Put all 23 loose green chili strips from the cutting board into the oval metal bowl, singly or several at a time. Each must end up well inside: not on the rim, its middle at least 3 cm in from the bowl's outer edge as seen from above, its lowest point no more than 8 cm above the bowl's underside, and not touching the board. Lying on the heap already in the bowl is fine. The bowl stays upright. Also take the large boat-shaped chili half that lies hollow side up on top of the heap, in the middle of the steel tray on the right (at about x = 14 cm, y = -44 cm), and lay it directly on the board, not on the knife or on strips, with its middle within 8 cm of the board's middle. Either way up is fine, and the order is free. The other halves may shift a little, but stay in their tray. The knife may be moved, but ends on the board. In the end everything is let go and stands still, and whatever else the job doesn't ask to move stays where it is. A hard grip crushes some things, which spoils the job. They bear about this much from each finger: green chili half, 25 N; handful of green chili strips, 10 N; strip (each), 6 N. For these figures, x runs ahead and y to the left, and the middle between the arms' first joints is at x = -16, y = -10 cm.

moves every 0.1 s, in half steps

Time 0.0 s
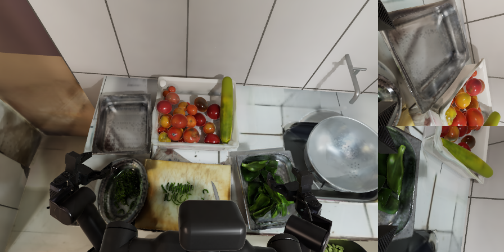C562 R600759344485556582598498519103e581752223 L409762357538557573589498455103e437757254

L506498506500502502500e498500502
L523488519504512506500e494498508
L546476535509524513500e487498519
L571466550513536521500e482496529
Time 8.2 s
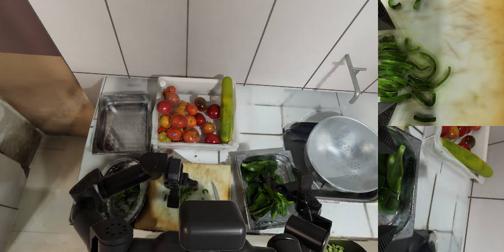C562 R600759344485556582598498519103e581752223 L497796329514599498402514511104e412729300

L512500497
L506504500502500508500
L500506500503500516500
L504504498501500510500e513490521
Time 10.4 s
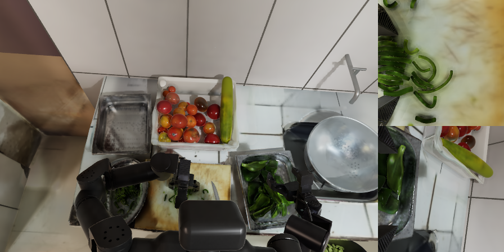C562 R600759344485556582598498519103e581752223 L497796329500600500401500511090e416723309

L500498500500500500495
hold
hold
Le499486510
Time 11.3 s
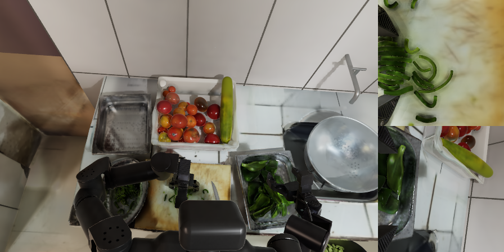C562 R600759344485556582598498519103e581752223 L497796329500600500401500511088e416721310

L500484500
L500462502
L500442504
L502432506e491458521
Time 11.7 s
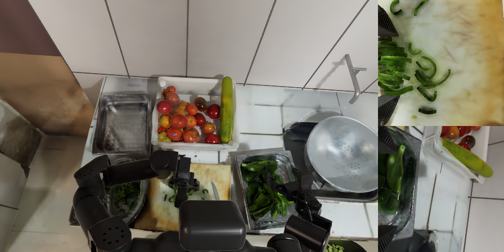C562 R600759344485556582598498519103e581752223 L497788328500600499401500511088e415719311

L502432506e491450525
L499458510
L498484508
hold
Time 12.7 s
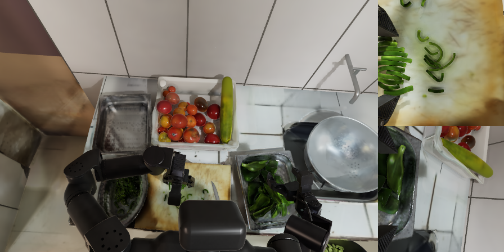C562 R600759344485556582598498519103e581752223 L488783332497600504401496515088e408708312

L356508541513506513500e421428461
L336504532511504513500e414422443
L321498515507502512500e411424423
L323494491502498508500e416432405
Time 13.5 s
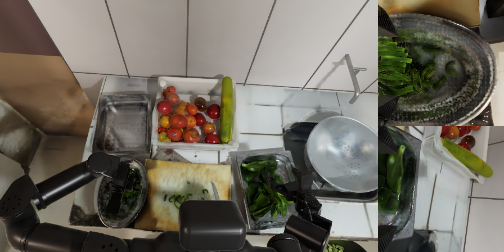C562 R600759344485556582598498519103e581752223 L432784323493600504402492517088e381687279

L454504431491492487500e476502407
L474506441493494488500e488506431
L490504463496496492500e493508456
L497498490e499506482
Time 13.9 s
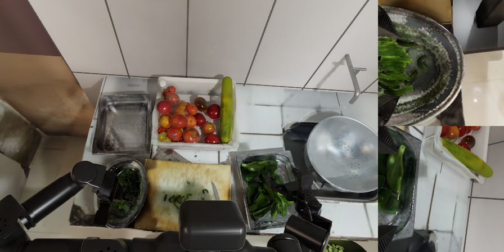C562 R600759344485556582598498519103e581752223 L427785313499600499401500514088e378688266

L502496506
L500498504
hold
hold
L500512500
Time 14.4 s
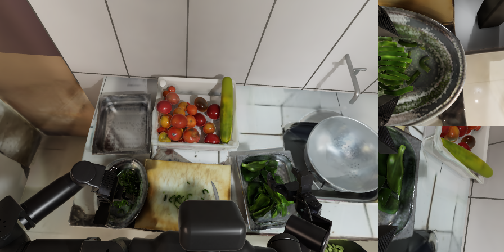C562 R600759344485556582598498519103e581752223 L427785313500600500401500514088e378688266

L500524500
L500532500
L500532498
L500524498
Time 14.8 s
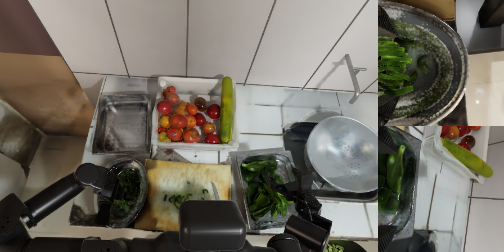C562 R600759344485556582598498519103e581752223 L427791314500600500401500514088e378688268

L500512498500500500515
L500504500500500500515
L500500498500500500512
L500500498500500500506
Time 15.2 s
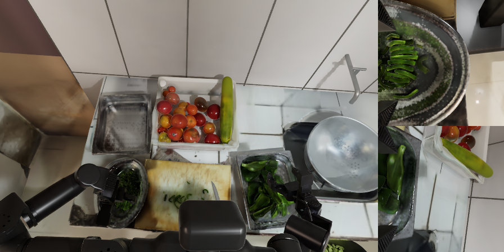C562 R600759344485556582598498519103e581752223 L427791314500600500401500514102e378688268

hold
hold
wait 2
L500476500
L500450500
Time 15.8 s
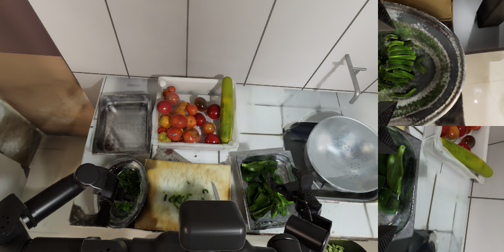C562 R600759344485556582598498519103e581752223 L427789312500600499401500514102e378688267

L500436508
L501436510
L500462508
L500486508
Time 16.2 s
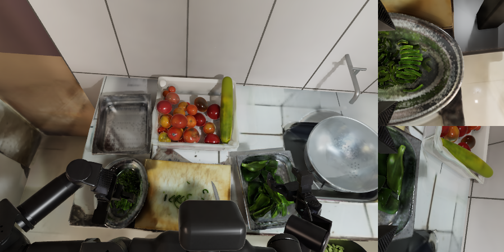C562 R600759344485556582598498519103e581752223 L427780313500600500401500514102e378688264

L500496504
L500498504
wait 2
L506498506e501498510
L523502519500504502500e504494534
L550508529500506502500e510490568
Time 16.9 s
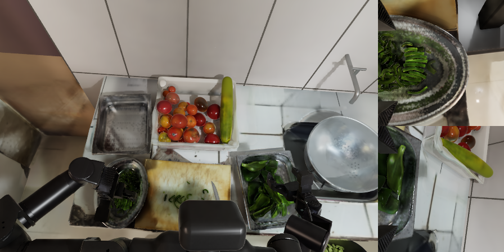C562 R600759344485556582598498519103e581752223 L430779316500600501401499514102e379687269

L576512537500508504500e520490595
L600518534500510504500e533492614
L622522527500514502500e548496627
L637526512498514500500e564502630
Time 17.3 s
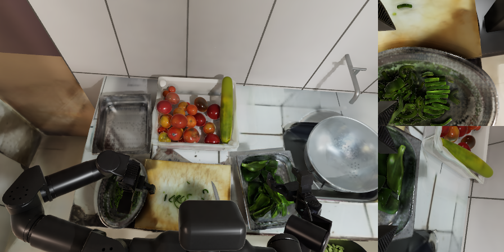C562 R600759344485556582598498519103e581752223 L450782324498600503402498519102e386686290

L644530493498514500500e578510628
L645530475496514498500e587518615
L634530460494514498500e590524599
L616524457496512498500e583524579
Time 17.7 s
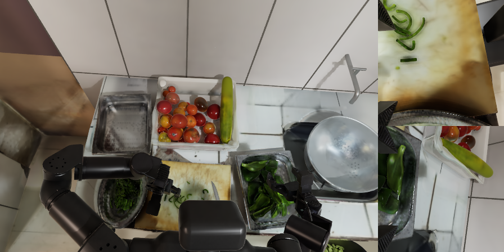C562 R600759344485556582598498519103e581752223 L477788321499600501403499525102e401689311

L590516459496508498500e567520556
L554510469496506498500e544514531
L523506485e519508513
L506502494
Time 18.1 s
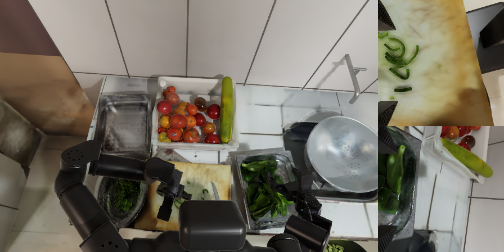C562 R600759344485556582598498519103e581752223 L487789316500600500404500529102e409691317

hold
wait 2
L502510498
L500520498
L498524498
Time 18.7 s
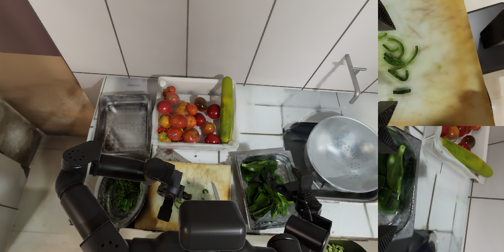C562 R600759344485556582598498519103e581752223 L487791316501600500404501528102e409692317

L496524496
L498520498
L498518498
L498518498
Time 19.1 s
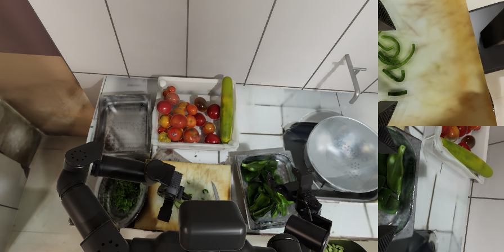C562 R600759344485556582598498519103e581752223 L487795316501600500404501528102e410694317

L498516498
L498512498
L500510500
L500512498
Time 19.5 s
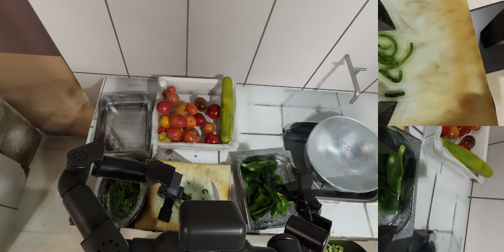C562 R600759344485556582598498519103e581752223 L487797316500600500404501528102e410695318

L498514498
L496504498500500502494
L496496500500500502494
L496492500500500500488
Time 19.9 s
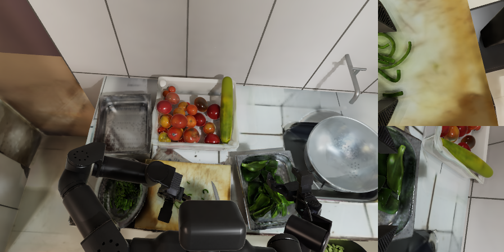C562 R600759344485556582598498519103e581752223 L486797316500600500404500528098e410695318

L496490502500500500491
L496490502500500500487
L496490502502500500491
L494490500500500500488
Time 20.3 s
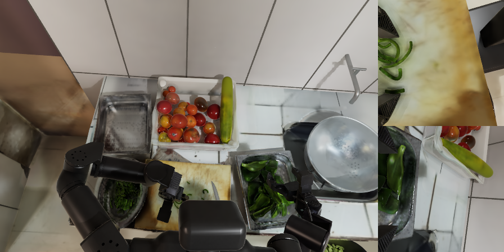C562 R600759344485556582598498519103e581752223 L486795316500600500404500528084e409694317

L494492502500500500492
L496494504500500500494
hold
hold
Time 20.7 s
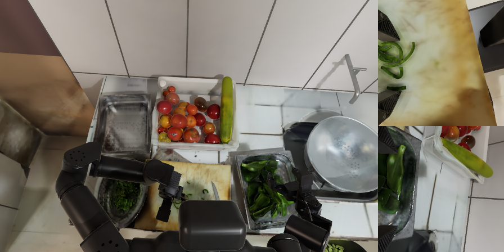C562 R600759344485556582598498519103e581752223 L485795316500600500404500528077e409694317

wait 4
L500500500500500500495
L500498500500500500495
L500498500500500500495
L500498500500500500495
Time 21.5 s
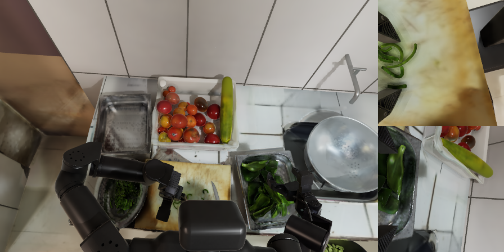C562 R600759344485556582598498519103e581752223 L485794317500600500404500528072e409693317

L500498498500500500495
L500496500500500500495
L500496500500500500495
L500496500502500500495
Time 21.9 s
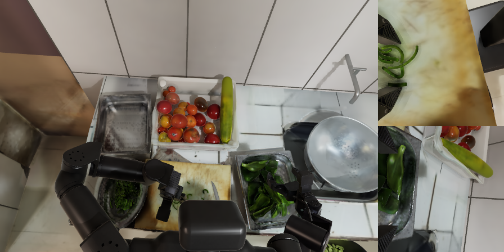C562 R600759344485556582598498519103e581752223 L485794316500600500404500528067e408693317

L500498500500500500495
L500498500500500500495
hold
hold
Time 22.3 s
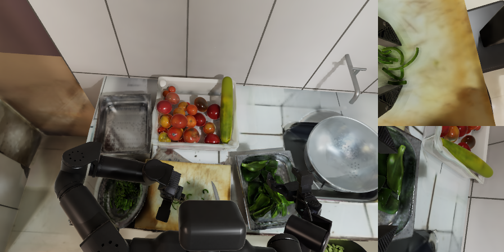C562 R600759344485556582598498519103e581752223 L485793316500600500404500528062e408693317

hold
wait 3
L500498502500500500495
L500498502500500500495
L500498500500500500495
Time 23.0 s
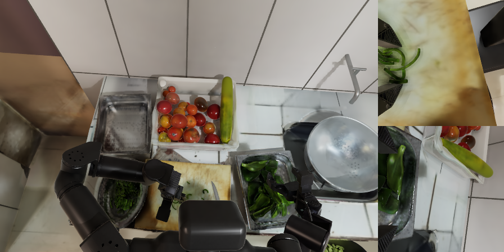C562 R600759344485556582598498519103e581752223 L485793317500600500404500528058e408693317

hold
hold
hold
hold
hold
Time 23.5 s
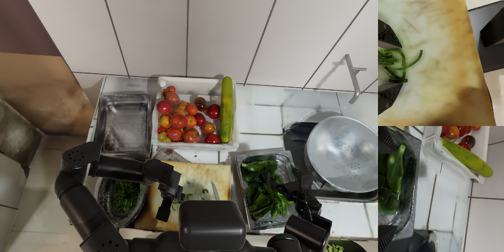C562 R600759344485556582598498519103e581752223 L485793317500600500404500528056e408693317

L500498500500500500495
L500498500500500500495
hold
hold
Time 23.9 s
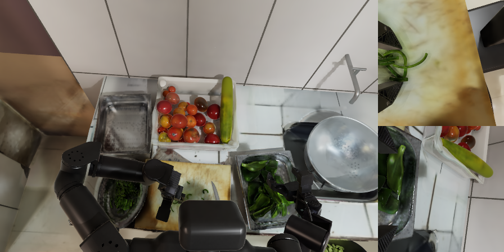C562 R600759344485556582598498519103e581752223 L485793317500600500404500528052e408693317

hold
hold
hold
hold
L500498500500500500495
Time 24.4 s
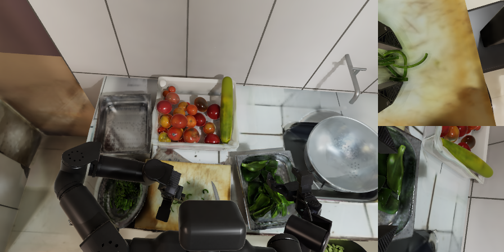C562 R600759344485556582598498519103e581752223 L485793316500600500404500528051e408693317

L500496500500500500495
hold
hold
hold
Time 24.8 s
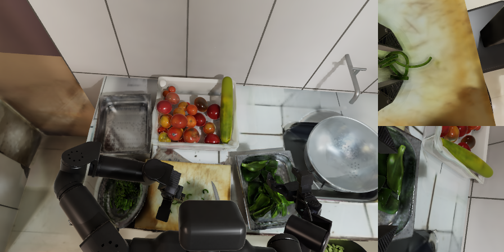C562 R600759344485556582598498519103e581752223 L485792316500600500404500528047e408693317

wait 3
L500500500500500500495
L500500500500500500495
hold
L500500500500500500509
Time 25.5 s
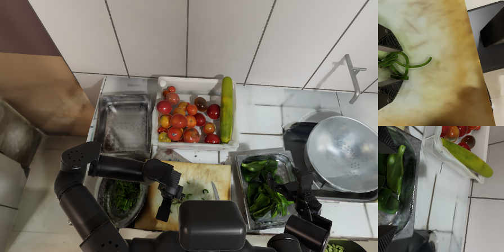C562 R600759344485556582598498519103e581752223 L485792316500600500404500528046e408693317

hold
hold
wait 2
L500492500
L500484500
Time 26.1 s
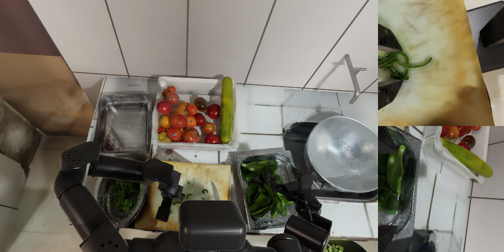C562 R600759344485556582598498519103e581752223 L485791316500600500404500528046e408692316

L502460502
L500442502
L502434506
L502434506
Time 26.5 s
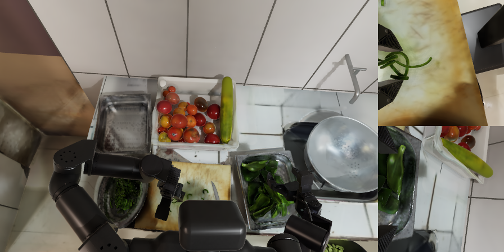C562 R600759344485556582598498519103e581752223 L485781316500600499404500528046e406688316

L502460506
L500486506
hold
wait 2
L492500508500498500500e494500494
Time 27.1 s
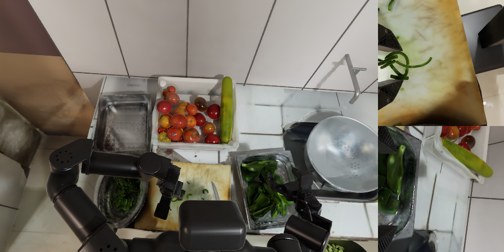C562 R600759344485556582598498519103e581752223 L485777316500600500404500528046e404686314

L468504530500490500500e472502476
L431508558502478498500e445504449
L392512575502470498500e425504422
L356512573502464500500e418504401
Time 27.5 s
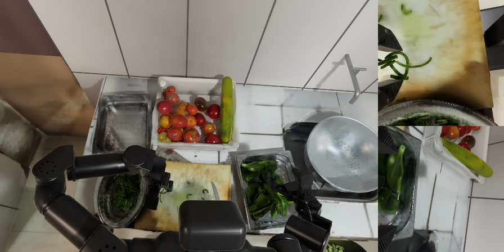C562 R600759344485556582598498519103e581752223 L469779327501600501401501516046e395686304

L331514560502460500500e421504389
L322514535500460500500e431504382
L330512512498464502500e447504391
L364508498498472502500e465502412
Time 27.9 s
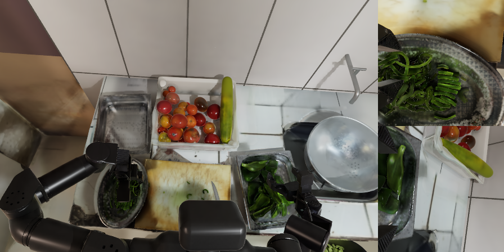C562 R600759344485556582598498519103e581752223 L437781333500600501400500492046e382687284

L413506491498482500500e481500443
L462504496500490500500e492500474
L490502501
hold
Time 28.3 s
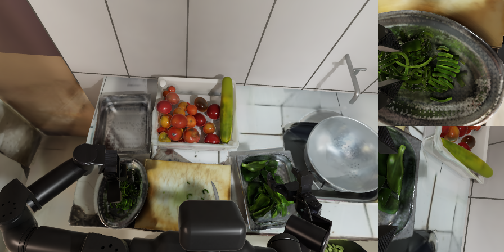C562 R600759344485556582598498519103e581752223 L429781332500600500401500486046e380687278

hold
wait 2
L500508500500500500507
L500512500
L500516498
